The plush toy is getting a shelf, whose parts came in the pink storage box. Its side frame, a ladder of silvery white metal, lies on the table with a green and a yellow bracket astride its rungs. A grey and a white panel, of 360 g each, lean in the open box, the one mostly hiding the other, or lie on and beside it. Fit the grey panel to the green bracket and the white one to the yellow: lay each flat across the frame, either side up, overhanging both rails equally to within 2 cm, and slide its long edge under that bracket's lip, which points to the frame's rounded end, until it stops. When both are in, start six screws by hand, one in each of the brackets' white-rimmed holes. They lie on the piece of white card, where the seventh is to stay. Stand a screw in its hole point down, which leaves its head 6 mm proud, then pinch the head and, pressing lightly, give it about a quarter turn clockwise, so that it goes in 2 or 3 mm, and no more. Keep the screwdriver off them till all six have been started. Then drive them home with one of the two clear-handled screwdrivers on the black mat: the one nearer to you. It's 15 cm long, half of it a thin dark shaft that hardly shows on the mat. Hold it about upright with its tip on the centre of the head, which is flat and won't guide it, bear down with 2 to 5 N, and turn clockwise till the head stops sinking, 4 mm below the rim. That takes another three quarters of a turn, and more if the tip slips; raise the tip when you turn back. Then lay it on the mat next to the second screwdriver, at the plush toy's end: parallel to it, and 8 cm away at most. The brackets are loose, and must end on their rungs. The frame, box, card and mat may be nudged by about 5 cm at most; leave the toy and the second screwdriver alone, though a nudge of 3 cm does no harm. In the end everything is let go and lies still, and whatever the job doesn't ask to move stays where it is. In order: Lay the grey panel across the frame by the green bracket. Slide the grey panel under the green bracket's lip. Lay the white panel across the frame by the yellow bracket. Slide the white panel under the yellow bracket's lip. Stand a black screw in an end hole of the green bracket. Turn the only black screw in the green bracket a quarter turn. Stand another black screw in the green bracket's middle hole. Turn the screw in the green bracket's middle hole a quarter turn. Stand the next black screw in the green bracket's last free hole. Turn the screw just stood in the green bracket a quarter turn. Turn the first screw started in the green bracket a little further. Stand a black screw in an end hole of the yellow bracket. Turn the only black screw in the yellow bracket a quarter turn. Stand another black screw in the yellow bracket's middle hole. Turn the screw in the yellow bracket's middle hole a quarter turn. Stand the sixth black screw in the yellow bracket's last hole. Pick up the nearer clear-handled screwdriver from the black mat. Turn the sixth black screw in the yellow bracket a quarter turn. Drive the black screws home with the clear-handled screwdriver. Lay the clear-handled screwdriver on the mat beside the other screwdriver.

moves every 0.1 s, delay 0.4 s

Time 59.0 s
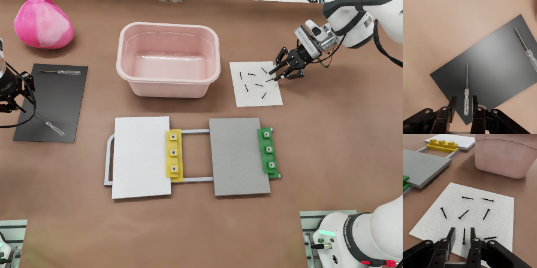C568 R590710393433567468458500591026e634587322 L391689340500600500557500582027e368547252

hold
hold
R501504500
R501507501
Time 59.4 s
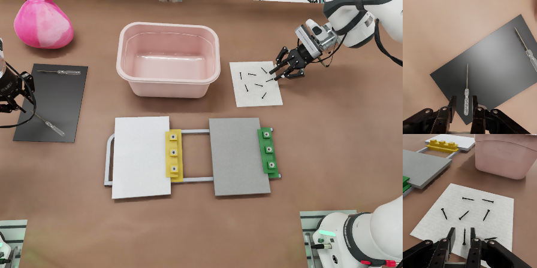C568 R590709393433567469458500591026e634586322 L391689340500600500557500582027e368547252

R500510501
R500512501
R500513501
R500513502
R499513503
R499513503
R499512503
R499511504
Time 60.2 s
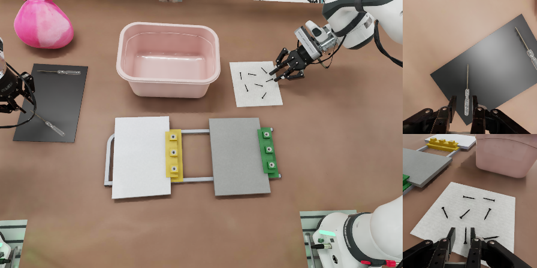C568 R590711393433567469458500591026e634586322 L391690340500600500557500582027e368547253

R498509504
R498508505
R498508505
R498508505
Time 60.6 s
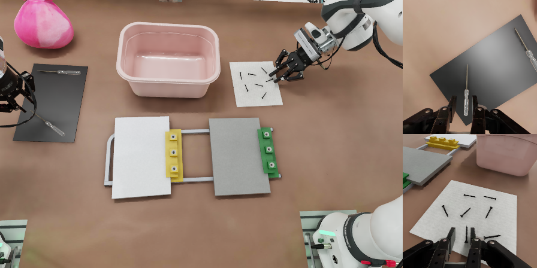C568 R590712392433567469458500591026e634587322 L391690341500600500557500582027e368547253

R498507505
R498505505
R499503505
R500501504
R500499502
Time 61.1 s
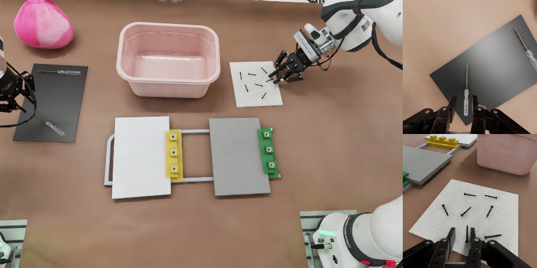C568 R590713392433567469458500591026e634588323 L391690341500600500557500582027e368547253

hold
R501499498
R501499498
R501499498
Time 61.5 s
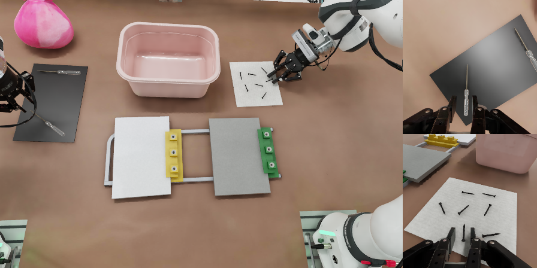C568 R590715394433567469457500590026e634589324 L391690341500600500557500582027e368547253

R501499498
R500499498
R500499498
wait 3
R501499500500500500475
R501500500500500500475
R501500500500500500475
R501500500500500500490
